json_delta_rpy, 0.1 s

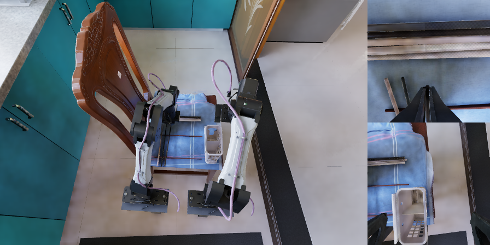R 282 -201 311, 46 -1 -89, -3 -100 0, 90. L 386 67 31, -5 -1 -100, -4 -100 2, 4. Camera -140 -36 970, 50 3 -87, 6 -100 0

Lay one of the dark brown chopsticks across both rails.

{"left": {"position": {"x": 0.2, "y": -0.1, "z": -2.9}, "grip": 0.00}}
